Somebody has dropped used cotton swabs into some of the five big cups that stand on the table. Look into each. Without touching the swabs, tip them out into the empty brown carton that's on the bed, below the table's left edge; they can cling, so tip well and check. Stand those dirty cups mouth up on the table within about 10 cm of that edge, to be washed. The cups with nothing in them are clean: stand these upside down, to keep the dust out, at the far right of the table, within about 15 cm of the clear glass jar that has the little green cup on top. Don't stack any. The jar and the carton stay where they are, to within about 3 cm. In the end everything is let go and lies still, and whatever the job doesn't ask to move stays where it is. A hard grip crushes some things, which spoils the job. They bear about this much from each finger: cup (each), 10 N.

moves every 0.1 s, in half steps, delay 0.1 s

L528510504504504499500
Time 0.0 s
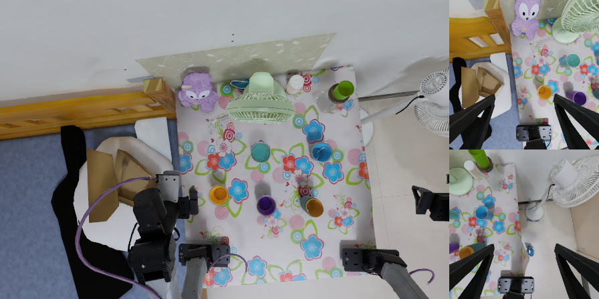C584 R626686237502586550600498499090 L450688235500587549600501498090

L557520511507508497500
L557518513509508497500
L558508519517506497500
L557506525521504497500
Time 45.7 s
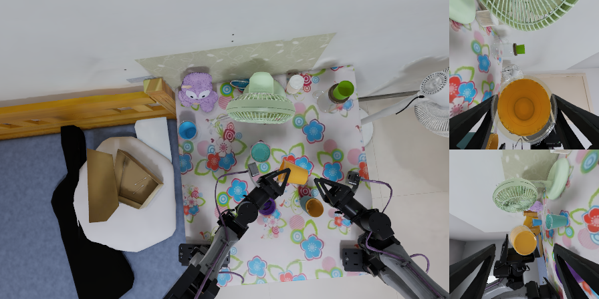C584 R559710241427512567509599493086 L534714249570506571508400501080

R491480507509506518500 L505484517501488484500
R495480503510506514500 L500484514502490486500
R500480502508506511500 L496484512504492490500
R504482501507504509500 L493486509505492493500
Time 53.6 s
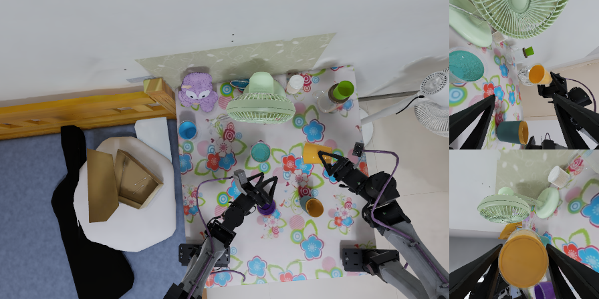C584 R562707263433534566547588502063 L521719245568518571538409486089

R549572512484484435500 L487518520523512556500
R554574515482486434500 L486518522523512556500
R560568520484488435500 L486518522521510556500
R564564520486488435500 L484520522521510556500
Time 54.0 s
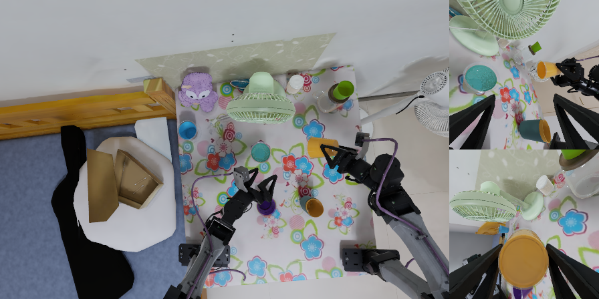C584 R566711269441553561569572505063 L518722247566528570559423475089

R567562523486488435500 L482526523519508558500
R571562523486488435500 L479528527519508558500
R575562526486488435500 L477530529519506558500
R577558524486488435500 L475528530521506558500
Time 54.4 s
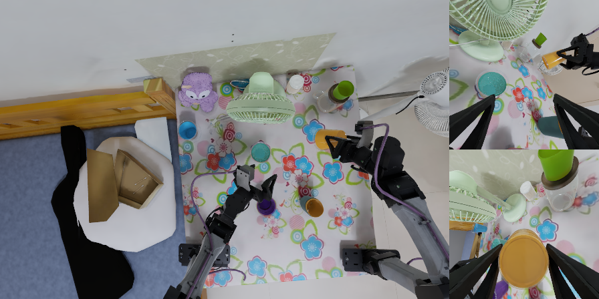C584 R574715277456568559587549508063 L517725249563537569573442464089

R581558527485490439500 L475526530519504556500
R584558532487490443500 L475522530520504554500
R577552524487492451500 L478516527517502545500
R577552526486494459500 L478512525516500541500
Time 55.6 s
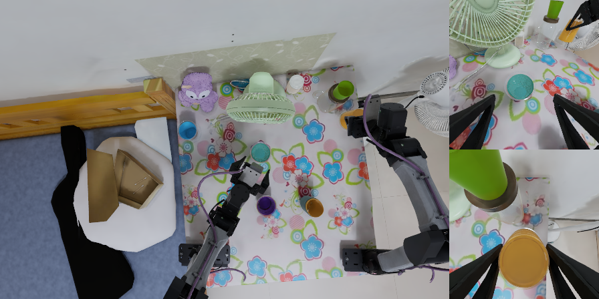C584 R597732296489584554599503516063 L510732255546550573586492450089

R516560490492500497500 L496494514503498509500
R512558488492502497500 L496494514503496507500
R513558484490502498500 L496494514501496504500
R513554482490502498500 L498496510
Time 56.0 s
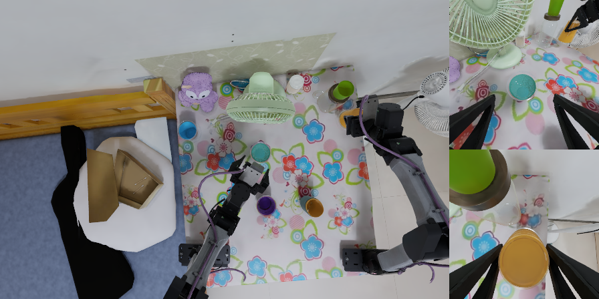C584 R598738298490583555599501517063 L510732256544551574587497450089

R511552483490502498500 L497500506
R511550482490502498500
R511552482490502498500
R511552480488502498500
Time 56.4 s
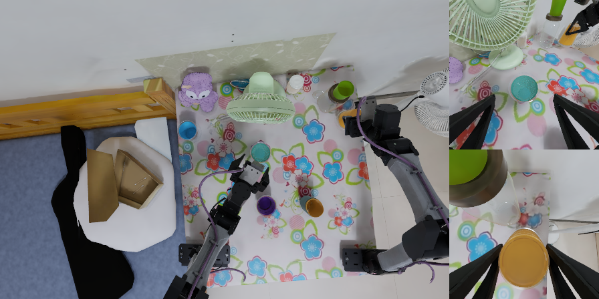C584 R598741298490583556599501517063 L509732257543551574587499451089

R511546480488502498500
R511540480488502498500
R511536480488502498500
R512536478488502498500
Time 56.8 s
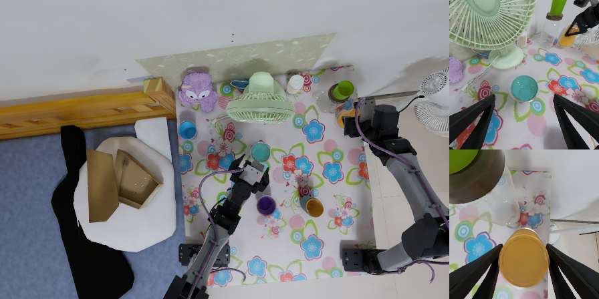C584 R598742298490582556599500517063 L509732257543552574587499451089

R512536478488502498500
R511534480488502498500
R510522487492502499500
R506510491
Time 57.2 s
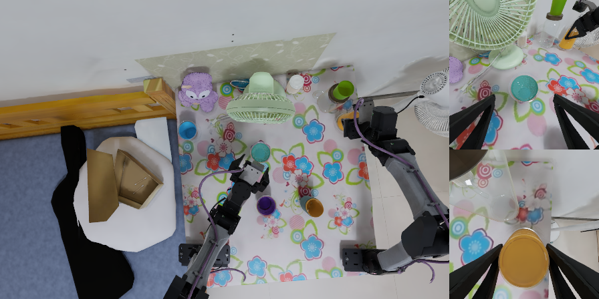C584 R599746297491584553599500516063 L509732257543552574587499451089

R503502492
R501502494
R499498496
hold
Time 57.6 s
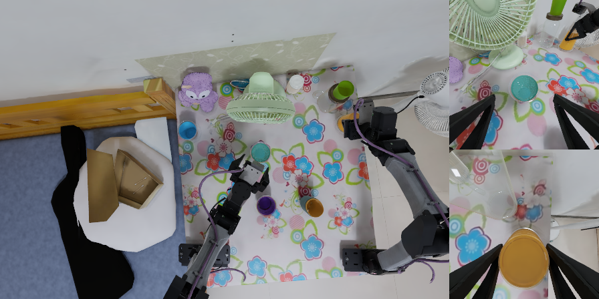C584 R600747296491585552599500516063 L509732257543552574587499451089

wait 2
R500496500
R500496502
R500496502
R500496502
R500496502
R500496502
R500496502
R500496502
R500496502
R500496502
R500496502
R500496502500500500514 L503524505
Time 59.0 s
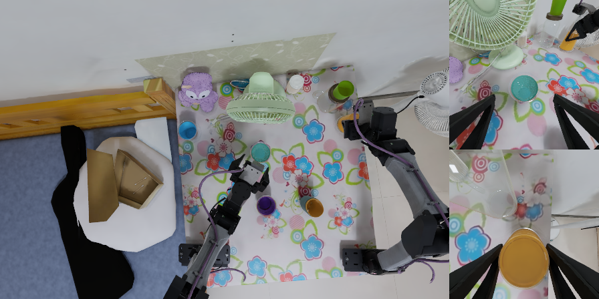C584 R600747295491586551599500516063 L509732257543552574587499451089

R500496502500500500514 L507550509
R500472500500500500508 L511572518
R500448500 L513580522
R501426492 L514554527
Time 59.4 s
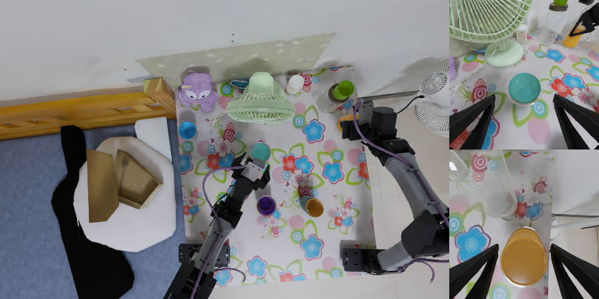C584 R600747295492586550599500516076 L511740259542554573587499451089

R502412486 L516522527507502497500
R503414480 L516494529509502495500
R503426480 L518482529511500496500
R502450488 L513488520507500497500
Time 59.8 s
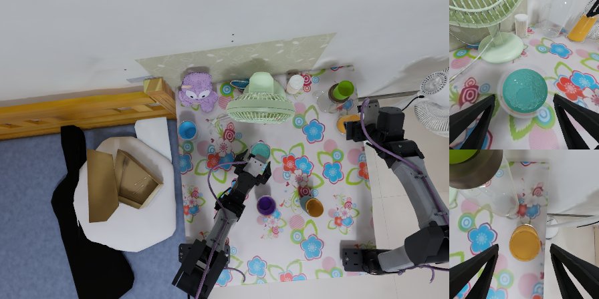C584 R600738293492586551599500516076 L513746263542554573587499451089

R504462488 L508500513
R504464490 L506504511
R504458490 L506504511
R503454492 L506504511
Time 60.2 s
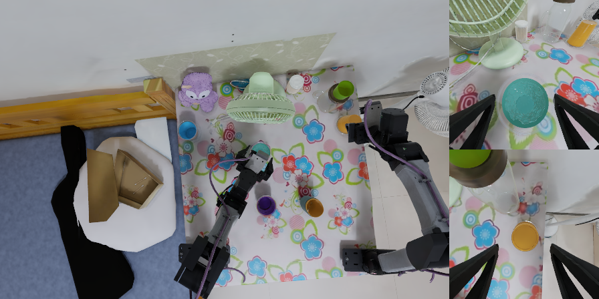C584 R600735290492587549599501516076 L514746266543552574587499451089

R503456492 L505504509
R503460492 L505506509
R503462492 L505506509
R503468494 L503506505
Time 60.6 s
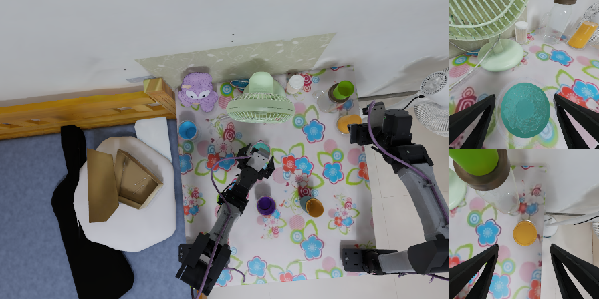C584 R600732289492586550599501516076 L515746268543551574587499451089

R502472498 L502506502
R502476500 L498506498
R502478502 L498506498
R502476502 L498506498
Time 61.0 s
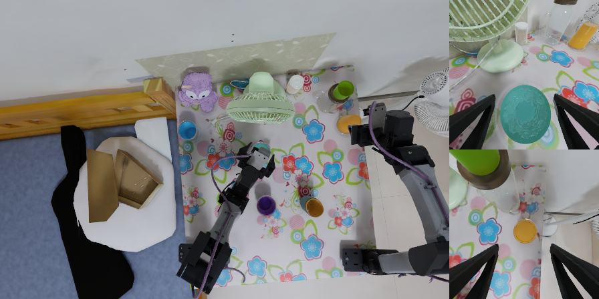C584 R601731288492587549599501516076 L516746269543551574587499451089

R502476502 L498506498
R501478504 L498506498
R501482504 L498504498
R499488504 L500504498
R500496502
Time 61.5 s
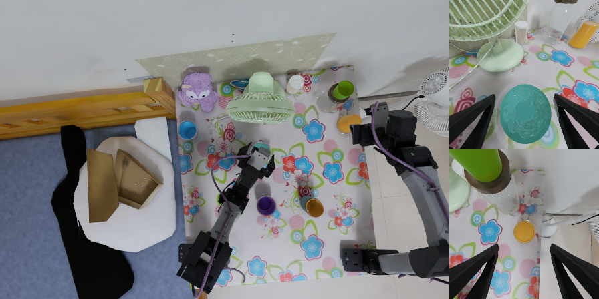C584 R601728288492586551599500516076 L516746269543552574587499451089

hold
hold
hold
hold
L498500498500500500490
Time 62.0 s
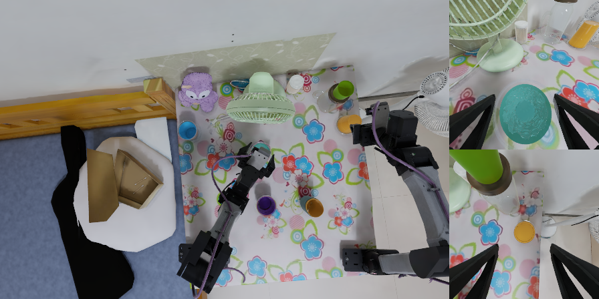C584 R601728288492585551599500516076 L516746269543552574587499451089

L498500498500500500490
L498502498500500500494
hold
hold
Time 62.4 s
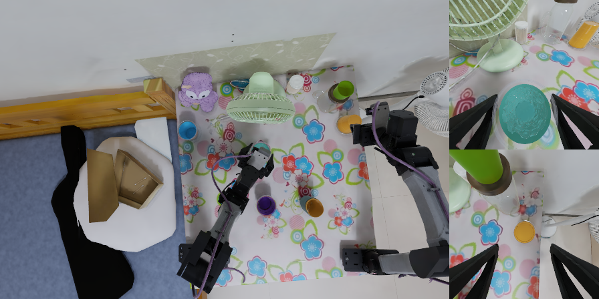C584 R601728288492585551599500516076 L516746269543552574587499451080

hold
hold
hold
hold
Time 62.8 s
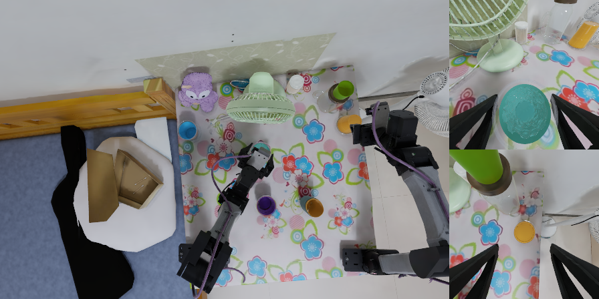C584 R601728288492585551599500516076 L516746269543551574587499451080

hold
L500484500
L500466498
L500440498
L500414502
L503406507
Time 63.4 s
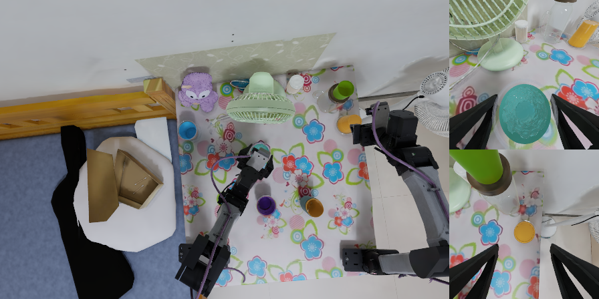C584 R601728288492585551599500516076 L515744268542553574587499451080

L505414507
L502450500
L498476498
L500484500
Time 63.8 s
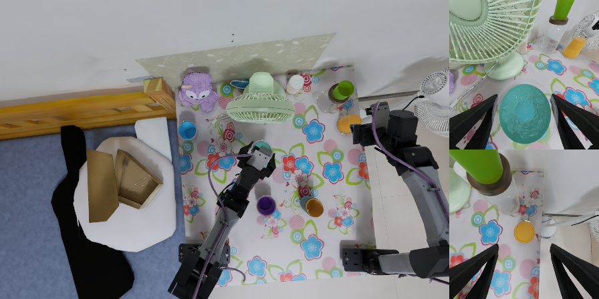C584 R601728288492585551599500516076 L516734269543551574587499451080

L502480502
L503474505
L503472507
L503472507
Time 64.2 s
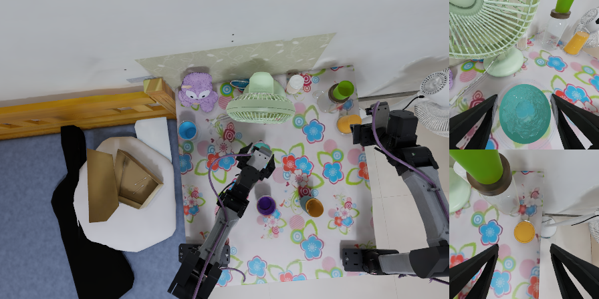C584 R601728288492585551599500516076 L515735268542554573587499451080

L503476505
L502486502
hold
hold
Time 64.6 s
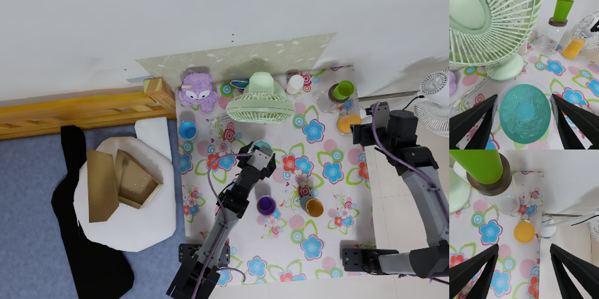C584 R601728288492585551599500516076 L516731269543552574587499451080

hold
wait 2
R488498488500502512508 L505496497498498489500
R475492476500504522508 L509490493493496479500
R460488459500506538505 L514484488487494466500
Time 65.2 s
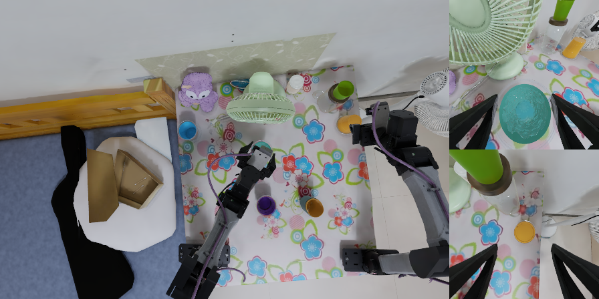C584 R601728288491585551599501515082 L516731268543552574587497452080

R450476447502510549500 L519476483485494455500
R439464448505512558500 L522476479482494449500
R437458451509512560500 L524478475480494446500
R435460453508512562500 L524484474479494444500
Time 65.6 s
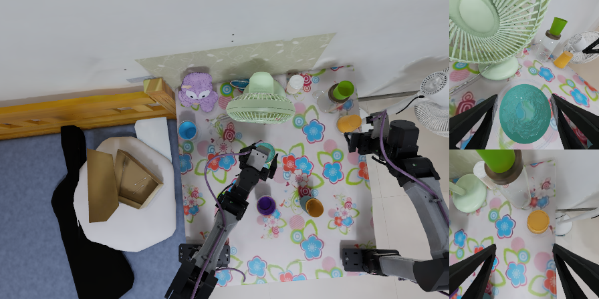C584 R595727280477583550597521511084 L518727267549547573587478456080

R433464453506512562500 L523486471479494444500
R432464455506512564500 L522484473479494444500
R430460454506512564500 L522478475481494444500
R428458454506510564500 L524474475481494442500
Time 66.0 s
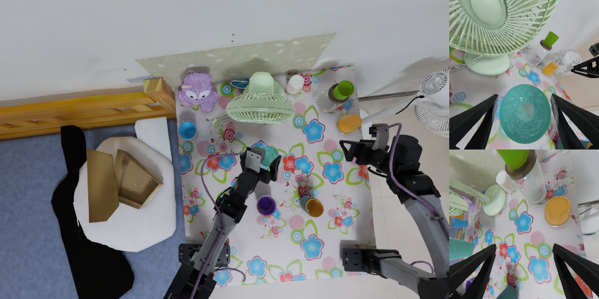C584 R588724272460574553589545504084 L521726264557542571580453464080

R428454454508510564500 L526474476481494442500
R430454454508510564500 L524476474481494442500
R432454455508510564500 L524474475481494442500
R434450457508510564500 L522472475481494442500
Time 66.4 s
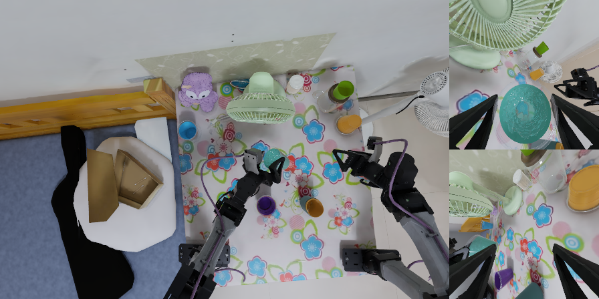C584 R580721263445561557574568498084 L525723261563533570567430473080

R436448457508510564500 L522468477483494443500
R438446456510510564500 L520468477483492443500
R440444456510512564500 L518468477483492443500
R442442456510512564500 L516468476483492443500
